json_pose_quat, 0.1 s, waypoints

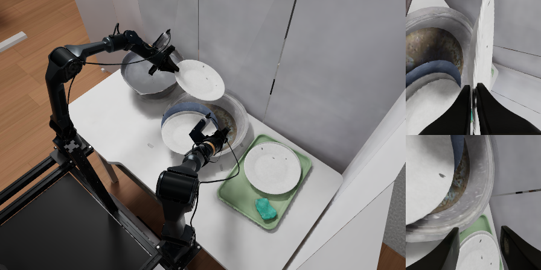R 372 -170 171, 80 17 -58, 61 -23 76, 41. L 468 153 251, 45 -64 -62, 47 -42 77, 6. Camera -173 -561 1198, 42 37 -83, 66 -75 0
{"right": {"position": [0.372, -0.170, 0.171], "rotation": [0.218, 0.674, 0.580, 0.402], "gripper": 0.041}, "left": {"position": [0.468, 0.153, 0.251], "rotation": [0.422, 0.837, 0.333, 0.103], "gripper": 0.006}}

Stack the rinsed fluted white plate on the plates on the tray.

{"right": {"position": [0.376, -0.143, 0.180], "rotation": [0.249, 0.656, 0.565, 0.435], "gripper": 0.040}, "left": {"position": [0.478, 0.108, 0.242], "rotation": [0.455, 0.842, 0.274, 0.092], "gripper": 0.000}}
